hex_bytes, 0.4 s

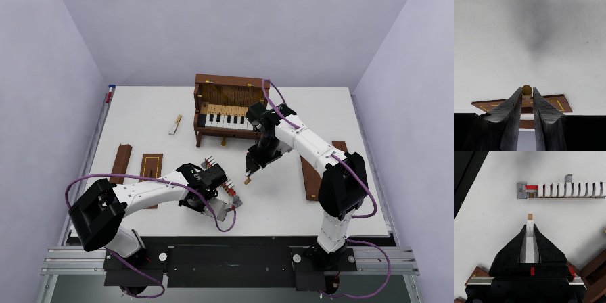R 91 818 410, -11 99 -10, -58 1 82, 9. L -122 910 345, -3 99 14, -39 12 -91, 10. Camera 971, 1 86 51, 100 -1 0

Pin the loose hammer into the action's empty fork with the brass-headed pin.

8687F98C97F4822816FFF85076777E97EB0C82FFFF
